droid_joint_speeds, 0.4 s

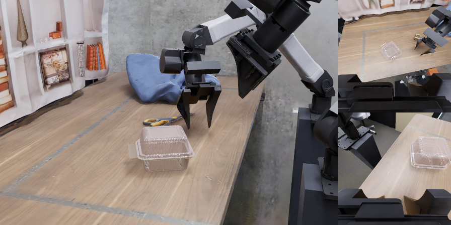R joints 33 135 115 -64 -41 -82, 353 75 41, -30 60 -75, 89 46 1, 58. L joints 24 55 64 -66 22 29, 201 292 206, 63 -13 -77, -20 -98 1, 74. Camera 139 1160 419, 26 -92 -30, -96 -27 -1

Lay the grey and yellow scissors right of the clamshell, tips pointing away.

[-0.10, -0.07, -0.05, 0.30, 0.22, 0.68, 0.22, 0.00, 0.00, 0.00, 0.00, 0.00, 0.00, 0.00]
